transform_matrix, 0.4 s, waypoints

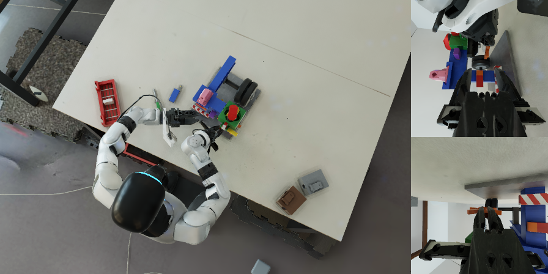R 368 -79 58, 72 -35 -60, 46 89 3, 9. L 363 18 88, 45 -89 -9, -17 2 -99, 48. Camera 27 -169 1398, 21 9 -97, 41 -91 0
right matrix: -0.525 0.460 0.716 0.368 0.298 0.888 -0.351 -0.079 -0.797 0.029 -0.603 0.058; gripper: 0.009
left matrix: -0.879 -0.170 0.446 0.363 -0.456 0.018 -0.890 0.018 0.143 -0.985 -0.093 0.088; gripper: 0.048

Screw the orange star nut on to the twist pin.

right matrix: -0.506 0.448 0.737 0.366 0.254 0.894 -0.369 -0.081 -0.824 0.000 -0.566 0.064; gripper: 0.000
left matrix: -0.879 -0.170 0.446 0.363 -0.455 0.018 -0.890 0.018 0.143 -0.985 -0.093 0.088; gripper: 0.049
